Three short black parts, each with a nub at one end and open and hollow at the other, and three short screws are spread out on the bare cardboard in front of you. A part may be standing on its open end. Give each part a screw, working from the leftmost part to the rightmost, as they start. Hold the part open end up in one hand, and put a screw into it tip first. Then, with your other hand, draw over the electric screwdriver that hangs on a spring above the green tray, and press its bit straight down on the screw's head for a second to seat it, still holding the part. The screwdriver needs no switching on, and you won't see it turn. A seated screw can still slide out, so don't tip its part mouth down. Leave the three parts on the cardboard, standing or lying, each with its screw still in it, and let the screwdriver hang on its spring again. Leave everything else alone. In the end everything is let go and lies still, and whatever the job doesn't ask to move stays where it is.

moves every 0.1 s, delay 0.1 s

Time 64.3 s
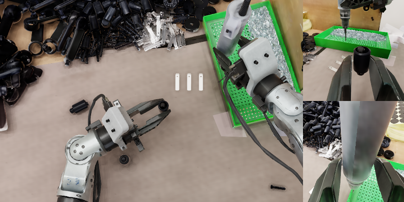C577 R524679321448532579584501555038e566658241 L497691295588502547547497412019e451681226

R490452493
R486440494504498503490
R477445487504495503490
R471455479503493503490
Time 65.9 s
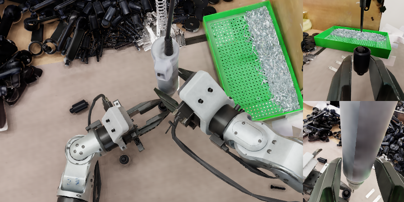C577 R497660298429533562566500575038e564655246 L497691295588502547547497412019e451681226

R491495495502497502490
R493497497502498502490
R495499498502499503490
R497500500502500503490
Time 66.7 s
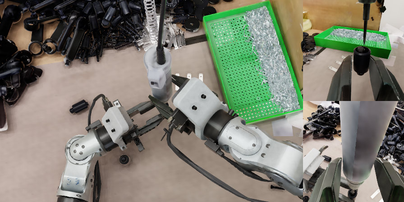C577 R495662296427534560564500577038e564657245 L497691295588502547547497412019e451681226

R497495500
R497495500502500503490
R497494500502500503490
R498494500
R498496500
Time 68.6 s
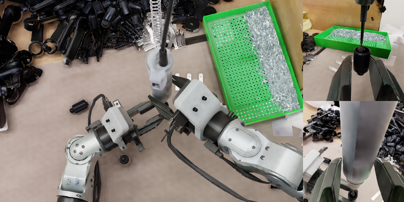C577 R494662296427531561564501577038e564658244 L497691295588502547547497412019e451681226

R500504500
R501504500
R501505499
R501506499
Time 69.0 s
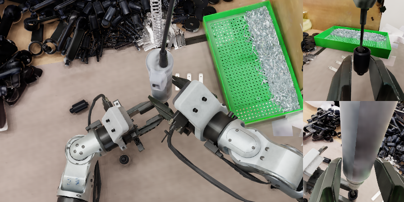C577 R494663296427530561564501577038e564658243 L497691295588502547547497412019e451681226

R501508498
R501509497
R501508498
R501508498498499498490
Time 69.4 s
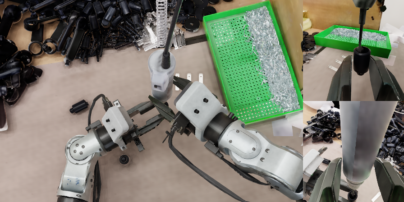C577 R494663296427528562564501577038e564659243 L497691295588502548548496412019e451681226

R501508498497499498490
R501508498497499498490
R501508498497499498490
R501507498498499498490
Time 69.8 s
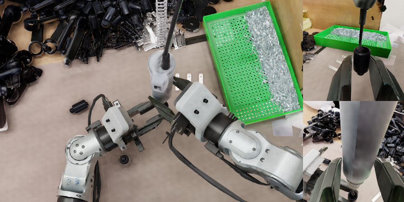C577 R494663296426528561564501577038e564659243 L497691294588502548548496412019e451681226

R501507498
R501506499
R501505499 L501498500
R501505499 L501498501
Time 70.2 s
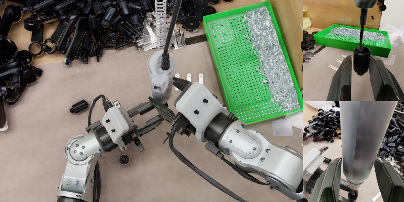C577 R494664296426529561563501577038e564659242 L497692294588503547548496412019e451681226

R501504499 L501497501
R501503499 L500497501
R501503500 L500497501
R500503500 L500497501
R500502500 L501497501
R501502500 L501497501
L500497501
L500497500
L500497500
L500498501
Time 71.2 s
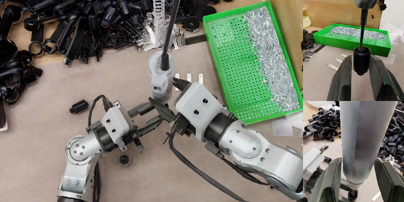C577 R494664296426529560563500578038e564659243 L497692294588503547548495412019e451681226

L500498500
hold
L500498500
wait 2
R500498501
R499494501
R499491502
R499488501
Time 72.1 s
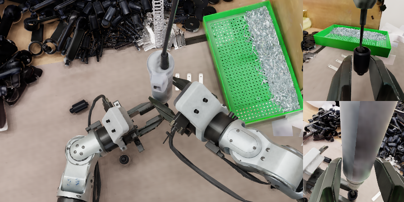C577 R494663296426530560563500578038e564658243 L497691294588502547547496412019e451681226

R500484502
R501481503500501501490 L500502501
R508485509501503502490 L494506501495499507490
R514489515502505503490 L488511500490499514490
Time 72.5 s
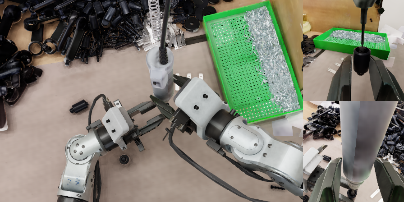C577 R495662296427534560564501577038e564657245 L498690294588501547547498412019e450681226

R518491520503507503490 L484514498487500520490
R520488524505508503490 L483520495484499522490
R517479525508507505490 L482524494482499522490
R517477526509508506490 L481525494482499523490
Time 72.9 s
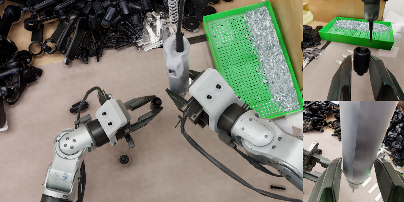C577 R503667300433540563569503572038e566656243 L493689295586521546547501412019e444678228

R517478525509508506490 L479526495482498523490
R517478525509507506490 L478526495482498524490
R518477526509507505490 L476526495483497524490
R518477527509507505490 L474525494483497524490
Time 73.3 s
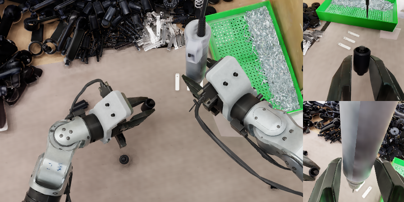C577 R510669306438540568575503566038e567656242 L489691295579546540545500411019e439673232

R518477526509507505490 L472525494483496524490
R518477526510507504490 L471524494483496524490
R516478525510506504490 L470525494483495525490
R514481524510506504490 L469524494483495525490
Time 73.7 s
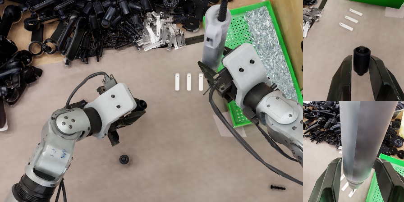C577 R517671312444540572580504560038e568655242 L484694294566568533544500410019e436667239

R511484521510504504490 L468523494483494525490
R507486518510503504490 L467523494483494525490
R503489514509501504490 L465523495484493525490
R501489513509500504490 L464521495484493525490
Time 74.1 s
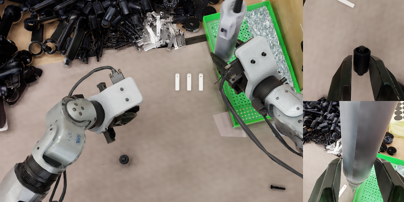C577 R523674317448540576583503555038e567656242 L480697294548585522543499409019e437661248

R499489512510500504490 L463521495485492526490
R498489511510500503490e494508500 L463521496485492526490
R497488510510499503490 L468523496488492522490
R498486510510499503490 L473524496490492518490
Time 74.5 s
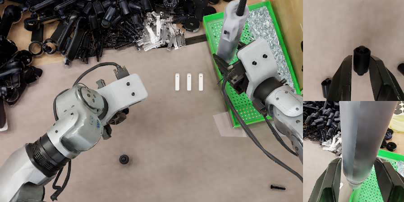C577 R524679318448539576583504555038e566659241 L474701293525596510542498409019e440655254

R501488510508500502490 L477521497493493514490
R499488507507500502490 L479514500496493511490
R498490506506500502490 L481511501497493509490
R498492505505500501490 L484510502498493508490
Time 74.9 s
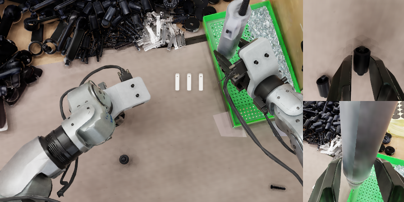C577 R524679320448535578584503555038e565660241 L471706291514599503543497410019e443655257

R498494505504500501490 L485510502498494508490
R498495504504499501490 L484510502499494508490
R497495504504499501490 L483509502499494507490
R497494504505499501490 L484508503499493507490
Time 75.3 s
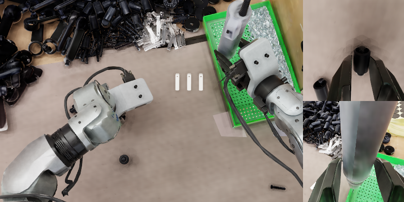C577 R525681320448535578584502555038e564661241 L471709291510599501543496410019e445655258

R497493504504500501490 L484506502500493506490
R497491503504499502490 L484504502500494506490
R497490503504499502490 L483503502500494505490
R497489503504499501490 L484503502500494505490
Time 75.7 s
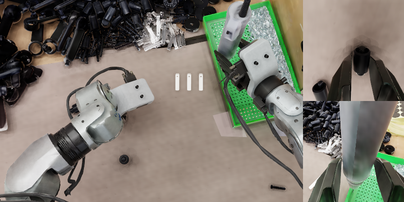C577 R525682320448535578584502555038e564661241 L471710291509600500543496410019e446656258

R497489503504500501490 L484502502500493505490
R497490503504500501490 L486502501500494504490
R498491503503500501490 L492502500500496502490
R499493502 L496501500
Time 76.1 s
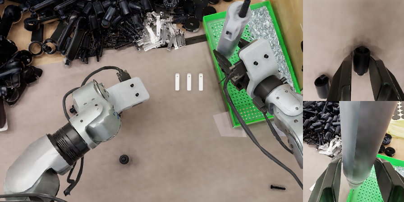C577 R524681320447533578583502555038e564661241 L468710292506600501547498412019e446656258

R499496502 L498501500
R499498501
hold
hold
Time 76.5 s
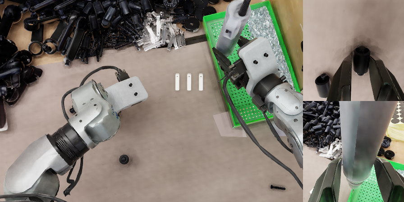C577 R524679321447531579583501555038e564661241 L468710292506600501548498412019e446656258

hold
R501500500500500500533 L499500500500500501523
R501500500500500500533 L500500500500500501523
R500500500500500500529 L500500499499500500519
R500500500500500500509
hold
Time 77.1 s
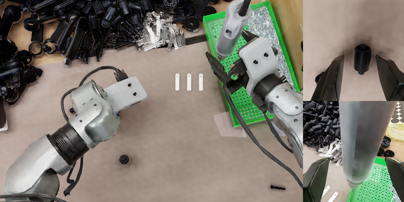C577 R524679321447531579583502555069e564661241 L467710292504600501549499413041e446656258

hold
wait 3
R508495489 L501493500
R516491477 L501485500
R519490467499498498500 L501480500
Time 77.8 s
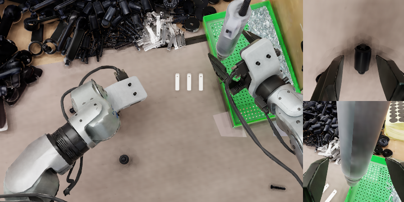C577 R526679319448532579584500555069e566660239 L467709292504600501549499413041e446655258

R516490464497495496500 L501479499500501500500
R510493473497495496500 L501485498
R507500474495493493500 L503486494499503503500
R507507472492491489500 L506486490498505505500
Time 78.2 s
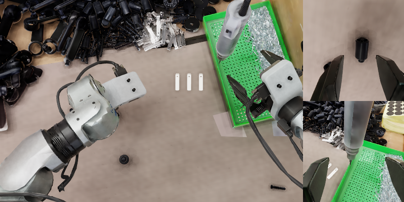C577 R533677309447538576581497558069e574656231 L467703292504600501548499412041e445651259

R511512468489490484500 L507488487498507507500
R509514468488489484500 L507493485498508508500
R509516468488489484500 L507497485498508508500
R510518467487489484500 L509498485497508508500
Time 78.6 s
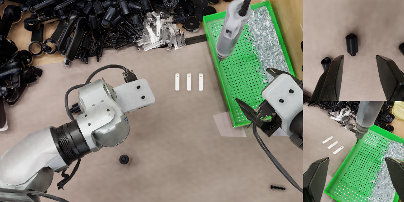C577 R536679299447555565573490568069e578649228 L469699289496600500539501408041e446647261

R511518467487489484500 L508500484497508508500
R512518467487489483500 L509502478494507508500
R513517469488489483500 L506503479494507508500
R513516469488489482500 L506501481495507508500
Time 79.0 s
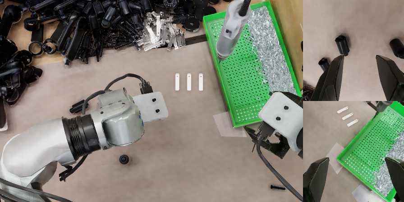C577 R539684288451573548560488579069e581641226 L473698285486599500529504404041e451640265

R514517469488490482500 L506500483496507508500
R515517468488490482500e501492499 L506500484496507508500
R516518468488490482500 L506499484496507508500
R516516469489490481500 L505499485497507509500
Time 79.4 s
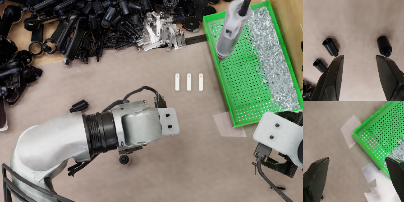C577 R542688278461587532545488588069e581637226 L475698280477597498519502402041e457636267

R517516468488490481500 L506498485497508509500
R517517467488490481500 L506499484497507509500
R513513477491494487500 L503499489498504506500
R512512479492495488500 L502499490498503505500
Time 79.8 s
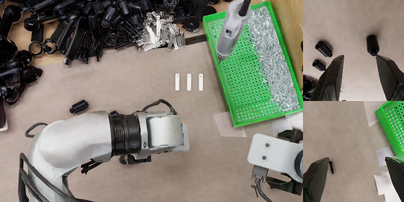C577 R546692268476596517531491595069e581635228 L478698275468595499508502400041e464633268

R512511480492495488500 L502498493498503505500
R512511479492494488500 L504498492498504505500e517489499
R509509485494497492500 L502498495499503503500e513488499
R508508487495498493500 L501500494498502503500
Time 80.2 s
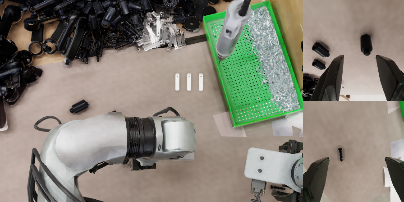C577 R548695262487599508523495597069e581635230 L479697273463593500503501400041e469632268

R507507489495498494500 L500501494498502503500
R507507488495497494500 L501499495499502503500
R507507489496498494500 L501498496e511489497
R506506490496498495500 L501498497500501503500e513486497
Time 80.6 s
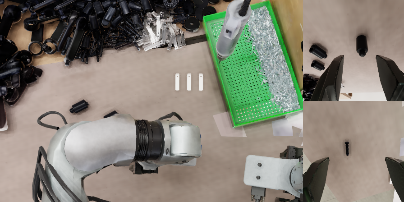C577 R550696259493600504519498598069e580635231 L480698271460592500500500400041e472630267

R506505491497498495500 L501500496
R506505491497498495500 L499501494498501503500
R505505491497498495500 L499499496
R504504493497499497500 L500499498
